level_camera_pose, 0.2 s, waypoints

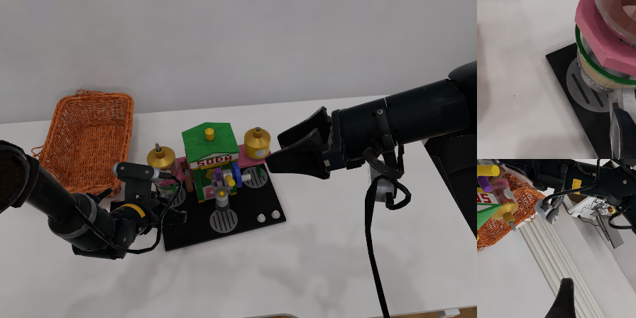R 59 346 274, -87 49 7, -30 -43 -85, 65. L -162 627 359, 12 72 68, 98 0 -18, 8. Camera 695, 0 80 60, 100 0 0
R515586319413549507470457415065 L459657340512572568598500482008

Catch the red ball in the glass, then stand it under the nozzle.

R515586319413549506470457415065 L459656340512571569599500483000
